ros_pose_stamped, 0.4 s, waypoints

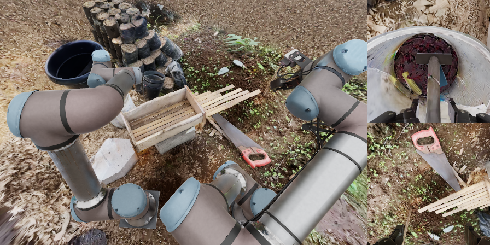R 374 -314 502, 48 -1 -88, -1 100 -2, 87. L 528 479 159, -14 12 -98, -89 -45 7, 46. Camera -131 47 1064, 52 2 -85, 4 -100 0
right_pose: {position: {x: 0.3744, y: -0.3136, z: 0.5022}, orientation: {x: -0.010, y: 0.969, z: -0.008, w: 0.246}}
right_gripper: {position: 0.0874}
left_pose: {position: {x: 0.5283, y: 0.4790, z: 0.1591}, orientation: {x: -0.847, y: 0.524, z: 0.091, w: 0.013}}
left_gripper: {position: 0.0462}

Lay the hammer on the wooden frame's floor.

left_pose: {position: {x: 0.5247, y: 0.4806, z: 0.1387}, orientation: {x: -0.846, y: 0.524, z: 0.095, w: 0.011}}
left_gripper: {position: 0.0059}
